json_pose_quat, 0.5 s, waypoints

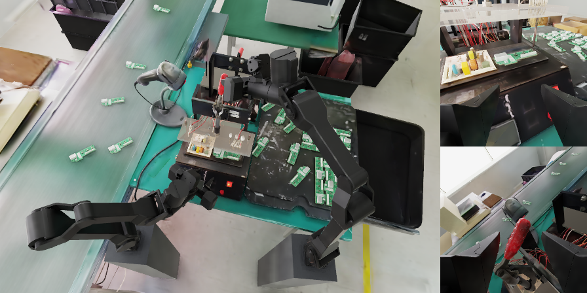R 386 12 389, 54 75 -37, 62 -66 -42, 50. L 216 74 106, 77 -52 -37, -57 -82 0, 51. Camera -142 12 942, 50 2 -87, 8 -100 2
{"right": {"position": [0.386, 0.012, 0.389], "rotation": [0.363, -0.806, -0.195, -0.426], "gripper": 0.050}, "left": {"position": [0.216, 0.074, 0.106], "rotation": [0.165, 0.790, -0.246, 0.537], "gripper": 0.051}}

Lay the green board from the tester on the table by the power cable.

{"right": {"position": [0.381, 0.005, 0.394], "rotation": [0.364, -0.808, -0.192, -0.422], "gripper": 0.049}, "left": {"rotation": [0.164, 0.790, -0.246, 0.537]}}
